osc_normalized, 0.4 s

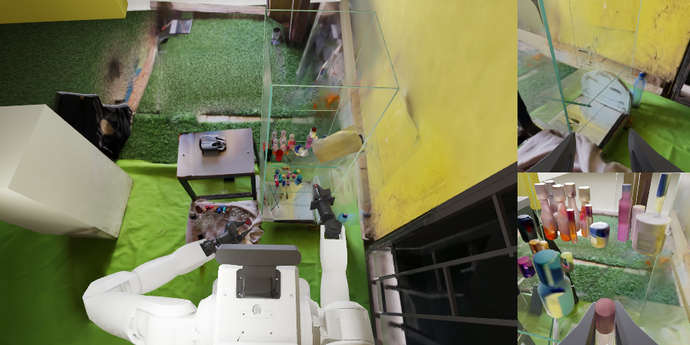R 535 -238 307, 95 23 -21, 24 -97 0, 14. L 391 68 156, 55 -80 -22, -82 -57 1, 42. Camera 56 -8 1524, 41 2 -91, 2 -100 -1

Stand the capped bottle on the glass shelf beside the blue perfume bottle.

[0.126, -0.030, -0.038, -0.012, 0.003, -0.013, 1.00, 0.000, 0.000, 0.000, 0.000, 0.000, 0.000, 0.06]
